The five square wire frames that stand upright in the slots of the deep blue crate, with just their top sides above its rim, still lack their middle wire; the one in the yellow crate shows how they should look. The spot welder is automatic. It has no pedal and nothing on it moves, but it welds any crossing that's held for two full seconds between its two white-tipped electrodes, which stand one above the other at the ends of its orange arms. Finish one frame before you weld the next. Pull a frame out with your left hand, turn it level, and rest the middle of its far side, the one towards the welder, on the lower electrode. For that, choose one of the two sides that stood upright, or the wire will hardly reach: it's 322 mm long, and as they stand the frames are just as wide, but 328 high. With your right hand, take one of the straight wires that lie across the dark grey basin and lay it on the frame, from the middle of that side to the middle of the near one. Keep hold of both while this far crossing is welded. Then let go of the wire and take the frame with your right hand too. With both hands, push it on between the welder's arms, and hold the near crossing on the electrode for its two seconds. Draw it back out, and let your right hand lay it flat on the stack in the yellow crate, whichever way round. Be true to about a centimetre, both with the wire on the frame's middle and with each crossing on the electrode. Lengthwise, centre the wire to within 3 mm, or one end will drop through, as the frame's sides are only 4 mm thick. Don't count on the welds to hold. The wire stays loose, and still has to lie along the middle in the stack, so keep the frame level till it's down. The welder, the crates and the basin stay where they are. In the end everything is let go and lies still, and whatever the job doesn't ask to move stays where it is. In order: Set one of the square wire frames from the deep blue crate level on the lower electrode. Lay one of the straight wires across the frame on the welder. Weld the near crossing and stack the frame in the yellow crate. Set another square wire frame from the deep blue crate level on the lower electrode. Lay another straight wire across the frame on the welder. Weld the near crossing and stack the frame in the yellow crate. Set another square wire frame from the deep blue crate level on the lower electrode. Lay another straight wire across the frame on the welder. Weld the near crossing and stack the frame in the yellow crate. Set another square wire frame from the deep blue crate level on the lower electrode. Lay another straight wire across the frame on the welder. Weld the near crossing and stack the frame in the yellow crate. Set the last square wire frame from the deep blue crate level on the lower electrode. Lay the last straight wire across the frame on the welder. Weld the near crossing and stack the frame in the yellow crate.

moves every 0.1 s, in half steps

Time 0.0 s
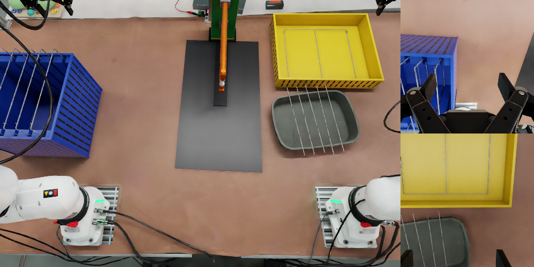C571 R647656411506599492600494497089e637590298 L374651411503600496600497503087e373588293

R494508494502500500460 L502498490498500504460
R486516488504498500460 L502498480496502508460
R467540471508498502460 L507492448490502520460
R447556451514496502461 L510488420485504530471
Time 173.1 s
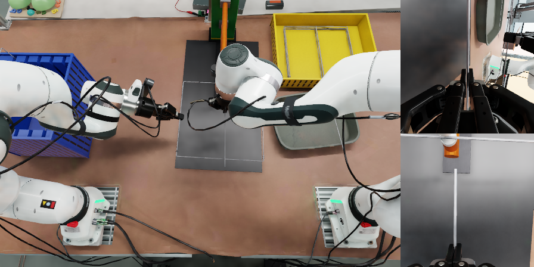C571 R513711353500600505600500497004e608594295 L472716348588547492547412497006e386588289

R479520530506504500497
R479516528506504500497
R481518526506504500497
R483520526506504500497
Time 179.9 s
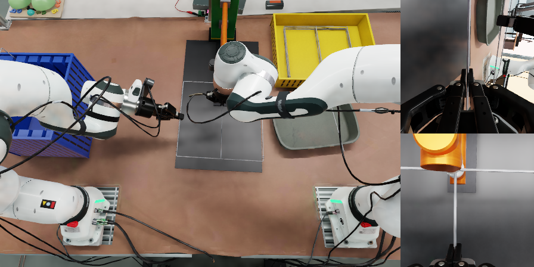C571 R511716363498600510600502496004e605598300 L472716348588547492547412497006e386588290

hold
hold
hold
hold
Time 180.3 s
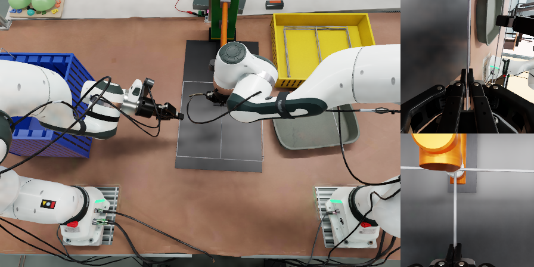C571 R511716363498600510600502495004e605598300 L472716348588547492547412497006e386588290

hold
hold
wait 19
R498500498500500500532
R498500498500500500532
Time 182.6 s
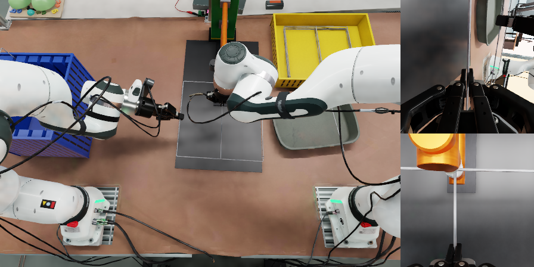C571 R511716363498600510600502495011e605598300 L472716348588547492547412497006e386588290

R498500498500500500531
R496498498502500500517
R496498498
R496498500
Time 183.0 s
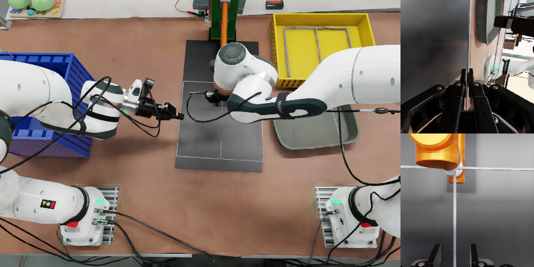C571 R511717362498600510600502495035e605598300 L472716348588547492547412497006e386588290

hold
R500498504
R500498504
R500498504
R500498504
hold
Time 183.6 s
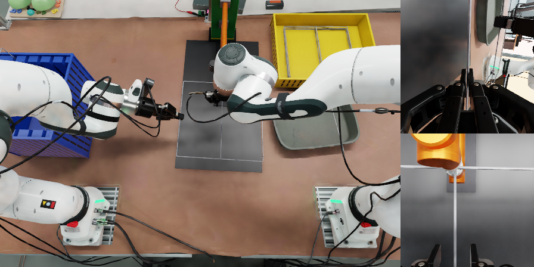C571 R511717362499599510600502495035e605598300 L472716348588547492547412497006e386588290

hold
hold
R498490500
R500482496
R502458490
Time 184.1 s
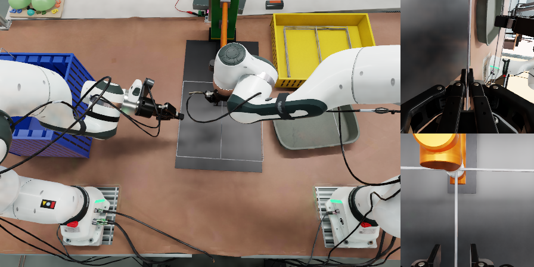C571 R511716363498599511600502495035e605597299 L472716348588547492547412497006e386588290

R504436484
R523432472496500500500
R541436459492500500500
R575460444488500500500
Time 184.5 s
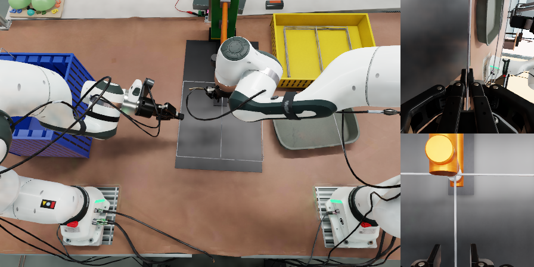C571 R512707362498599512600503494035e608594295 L472716348588547492547412497006e386588290

R606482432486498500500
R636498427484498498500
R654504423484498498500
R654504425486496500500
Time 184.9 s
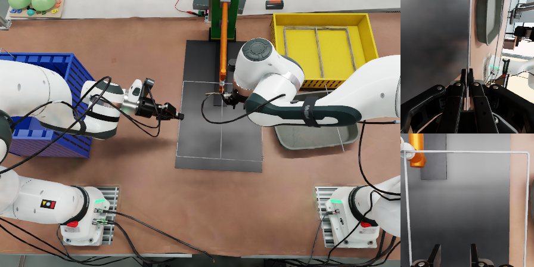C571 R529707353501600506600499493035e616589285 L472716348588547492547412497006e386588290

R648504427488496502500
R623516437490496504500
R599528448492498504500
R565546463494498506500
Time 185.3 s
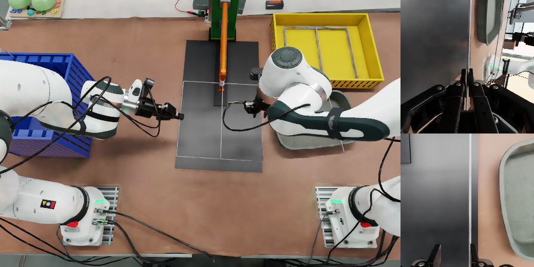C571 R547710346502600502600498493035e624585275 L472716348588547492547412497006e386588290

R537558475494496506500
R516554484494496506500
R506546490494496506500
R498530496494498504500
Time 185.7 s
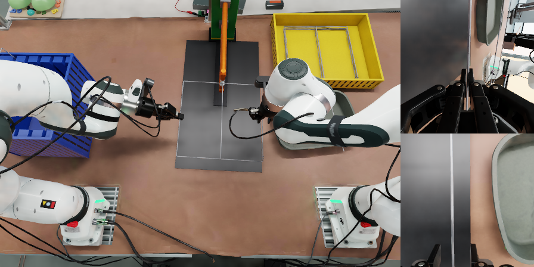C571 R551717343502600503600498493035e625585274 L472716348588547492547412497006e386588290

R496520500494498504500
R496512502494498504500
R496508502494498504500
R496506502496498504500
R494506502496496504500
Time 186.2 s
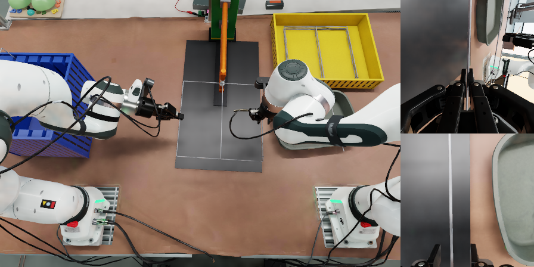C571 R551718343502600502600499493035e624585275 L472716348588547492547412497006e386588290

R494506500496498504500
R494506498
R494504498
R494500498
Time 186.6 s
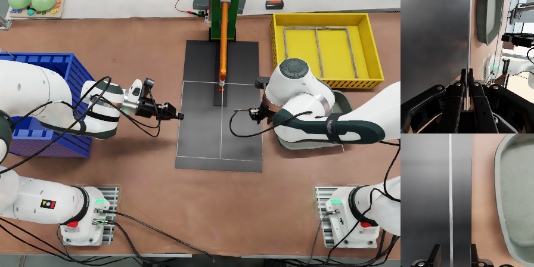C571 R551719343500600500600500494035e624585276 L472716348588547492547412497006e386588290

R494498498
R496496500
R498496500
R500496502
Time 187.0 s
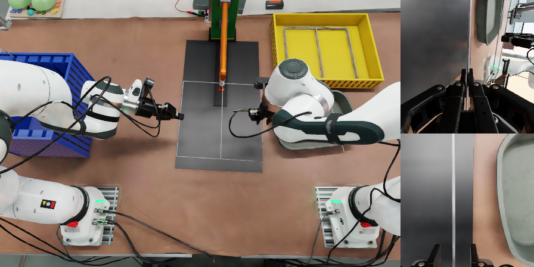C571 R550719343500600500600500494035e624585276 L472716348588547492547412497006e386588290

hold
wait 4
R502500498498500500465
R502500498498500500465
R502500498498498500467
